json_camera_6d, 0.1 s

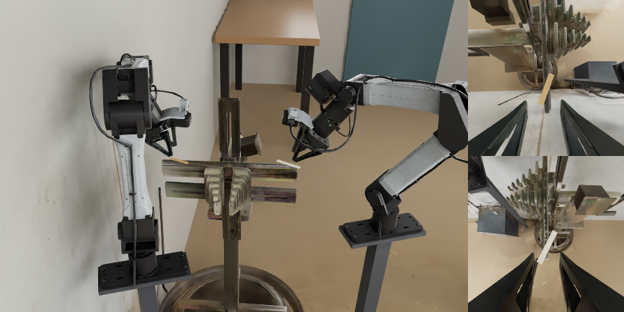R 169 -8 1267, -58 66 49, 8 -55 83, 40. L -174 -26 1298, 42 78 46, -11 55 -83, 49. Camera 1763, 0 -86 -51
{"right": {"position": [0.169, -0.008, 1.267], "rotation": [-0.813, -0.519, -0.264, 0.078, -0.547, 0.834], "gripper": 0.040}, "left": {"position": [-0.174, -0.026, 1.298], "rotation": [0.900, -0.297, -0.319, -0.112, 0.550, -0.828], "gripper": 0.049}}

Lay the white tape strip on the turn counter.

{"right": {"position": [0.162, 0.005, 1.274], "rotation": [-0.822, -0.518, -0.235, 0.100, -0.538, 0.837], "gripper": 0.039}, "left": {"position": [-0.164, -0.008, 1.302], "rotation": [0.902, -0.315, -0.296, -0.095, 0.524, -0.846], "gripper": 0.048}}
